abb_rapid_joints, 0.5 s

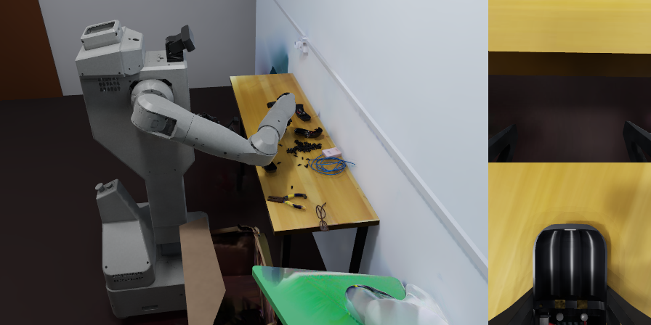R joints -66 -9 80 76 -8 -40 67, 551 229 18, -14 40 -91, 95 32 0, 54. L joints -38 4 4 -136 6 47 -1, 366 252 -55, 78 1 -62, 2 -100 0, 89. Camera 133 -1592 1090, 12 82 -56, 99 -14 0
T_ROB_R: MoveAbsJ [-65.9,-9.5,79.5,75.8,-8.2,-40.3,67.1], vmax, fine, tool0;
T_ROB_R: g_MoveTo 54.5;
T_ROB_L: MoveAbsJ [-38.1,4.1,4.3,-135.9,6.5,46.7,-1.1], vmax, fine, tool0;
T_ROB_L: g_MoveTo 88.9;

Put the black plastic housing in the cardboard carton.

T_ROB_R: MoveAbsJ [-68.6,-10.5,78.3,79.6,-9.0,-43.6,69.9], vmax, fine, tool0;
T_ROB_R: g_MoveTo 13.9;
